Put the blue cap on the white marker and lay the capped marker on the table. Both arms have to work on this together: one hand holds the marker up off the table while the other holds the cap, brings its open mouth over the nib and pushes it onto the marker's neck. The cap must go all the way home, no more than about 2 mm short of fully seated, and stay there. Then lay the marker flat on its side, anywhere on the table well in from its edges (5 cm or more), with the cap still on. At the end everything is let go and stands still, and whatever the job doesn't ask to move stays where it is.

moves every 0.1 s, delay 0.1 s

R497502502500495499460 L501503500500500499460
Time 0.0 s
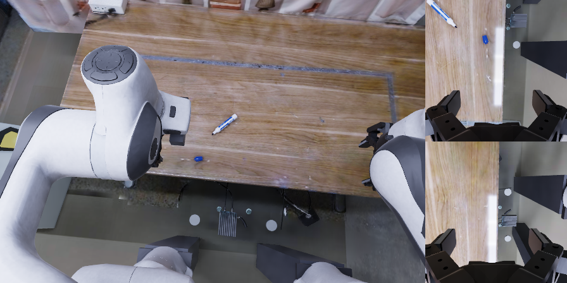C573 R592662285499600497492496400083e583575170 L469659298501600500492500400084e458575180

R495504504500491499460 L501506501500499499460
R491508508500486498460 L503511502500499498460
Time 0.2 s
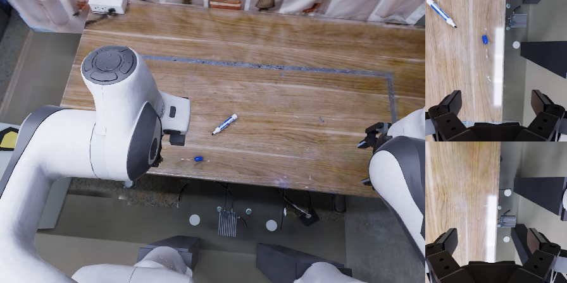C573 R590663286500600497500497400067e584574171 L469660298502600500493500400068e458575180

R490510510500482497469 L504514503500499497467
R489510511501481497478 L504515503500499497477
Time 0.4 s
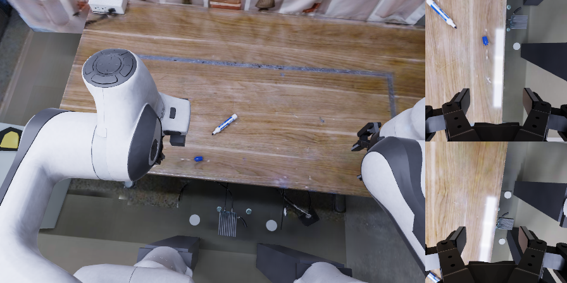C573 R589665288502600497510496401052e584573173 L469662298503600500494500400054e458575181

R489510510501481498488 L503514502500499497486
R490510509501481498500 L504514502500499497500
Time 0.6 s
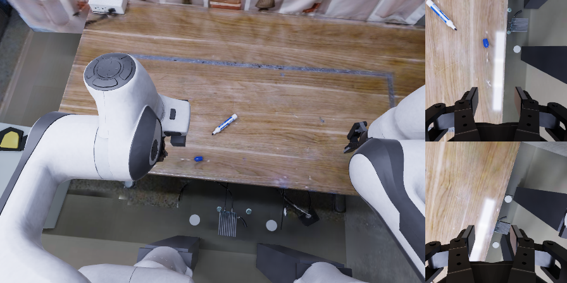C573 R586667290504600498528497404040e586572175 L470666298506600500495500400040e458574182

R490510510501481497500 L504514502500499497500
R489510510501481497500 L504515503500498497500
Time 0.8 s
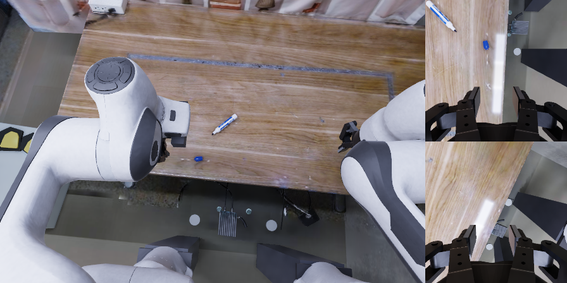C573 R584669292506600499538497407040e587572177 L470668299507600500495500400040e458574183

R489510510501481498500 L504514503500498497500
R489510510502481498500 L504514503500499497500
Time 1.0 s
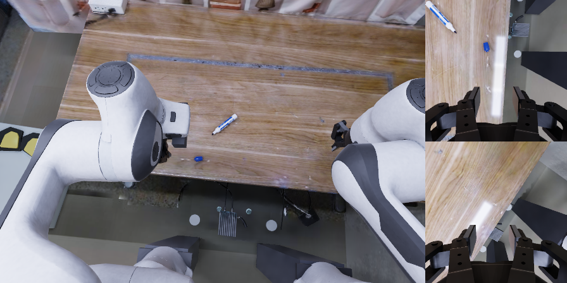C573 R581671293508600501551497414040e587571179 L471671299509600500497500400040e458573185

R489510510502481498500 L504514502500499497500
R489510509502481498500 L504514502500499497500
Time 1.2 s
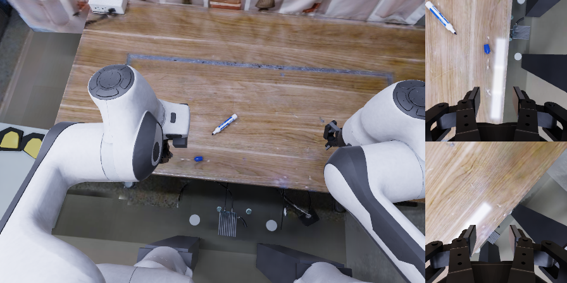C573 R579673295509600504562497422040e588570181 L471674299511599499498500400040e457572186

R489510510502481498500 L504514502500499497500
R490510511502481499500 L505514503500499497500
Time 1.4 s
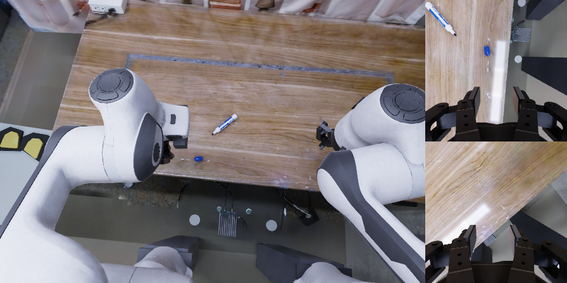C573 R576675298510599507575497434040e589570183 L472677300513599499499500400040e457572188

R489510510502481499500 L504514503500499497500
R489510510502481499500 L504514503500499497500
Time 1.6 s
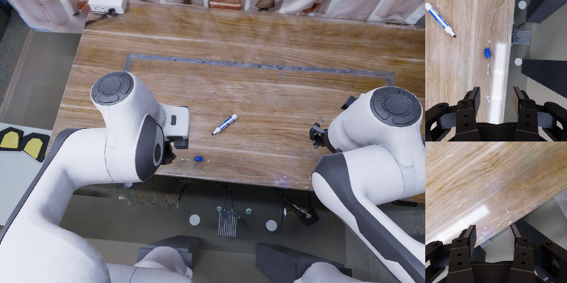C573 R574677299509599509582498443040e589569185 L473679300514599499500499400040e457571190

R489510510503481499500 L504514502501499497500
R489510510503481499500 L504514502501498497500
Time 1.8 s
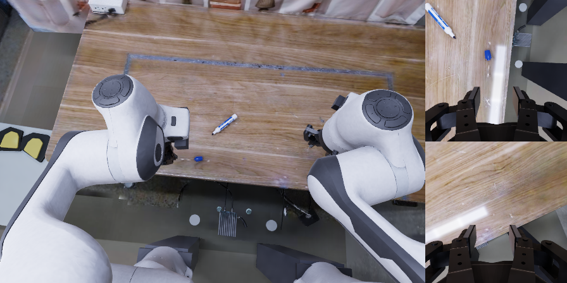C573 R572678301509599512589498455040e590569187 L473682300516599500500500400040e457571192

R490510510503481499500 L504514502500498497500
R489511510502481500500 L504514503500499497500
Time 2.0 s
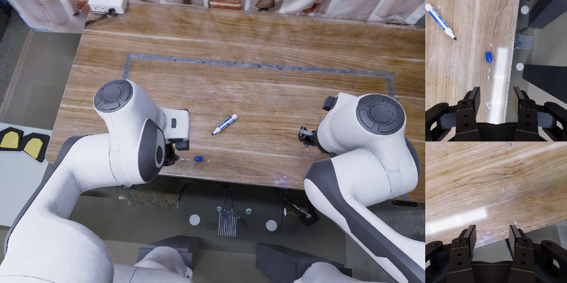C573 R570680303508599515595498468040e590568189 L474685300518598500502500400040e457570194

R489511511502481500500 L504514504500499497500
R489510511503481500500 L504515502500499497500
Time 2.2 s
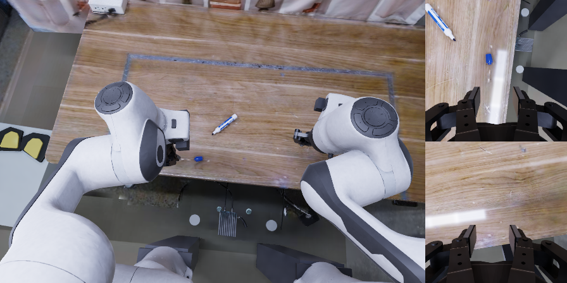C573 R567683306505598518599498485040e590568193 L475688301520598500503499400040e456569197

R488510510503481500500 L503514502500499497500
R488510509503481501500 L504514503501499497500
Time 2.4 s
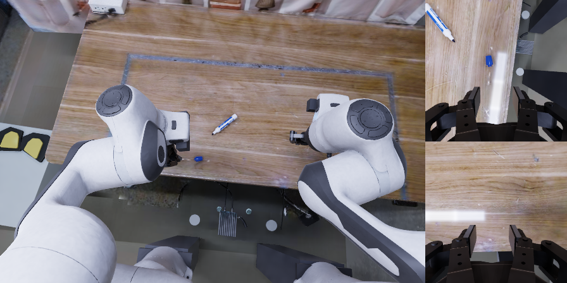C573 R564685308502598521600498499040e591567196 L475691301522598500504499400040e456569200

R489510510502481501500 L504514503501499497500
R488510510502481501500 L504515502500499497500
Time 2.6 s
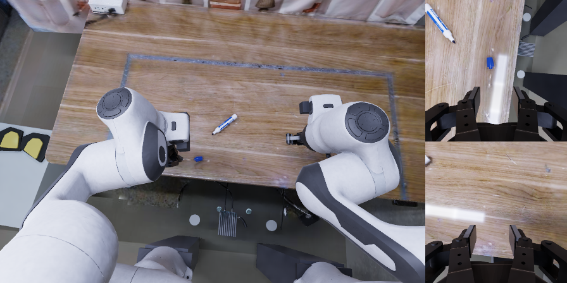C573 R562686309499597523599498510040e591567198 L476693302523597501505500400040e456568202

R488510510502481501500 L504514502500498497500
R488510511503481501500 L503514503501498497500
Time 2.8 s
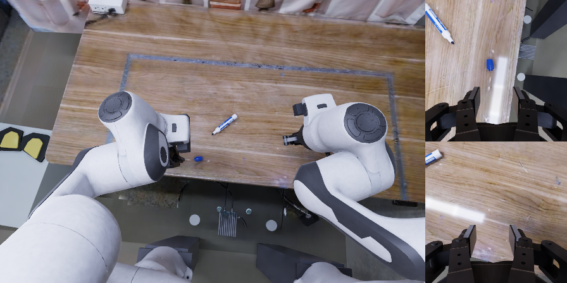C573 R560688311496597524597498524040e591567202 L476696302525597501506499400040e456568205

R488510510503481502500 L504514503501499497500
R488510510502481502500 L503515502
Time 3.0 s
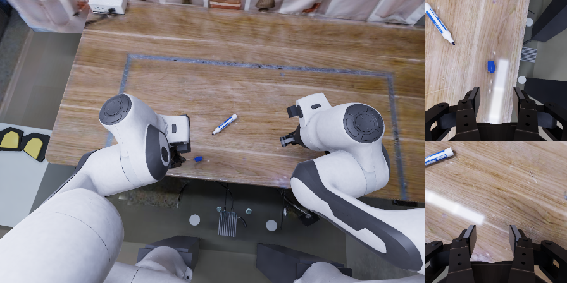C573 R558690313492596525593498538040e591567205 L477699302527596502507500400040e456567208

R488509510502481502500 L504514503500499498500
R488509512502481502500 L504513503500498497500
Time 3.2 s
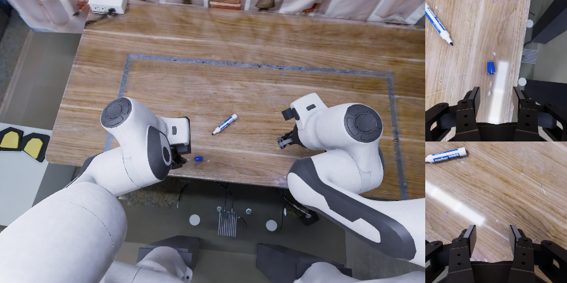C573 R555692314487596525586498550040e591567209 L477702302528596502508500400040e456567211

R487510511502481502500 L504514503501498496500
R487510510501481502500 L503514503501499497500
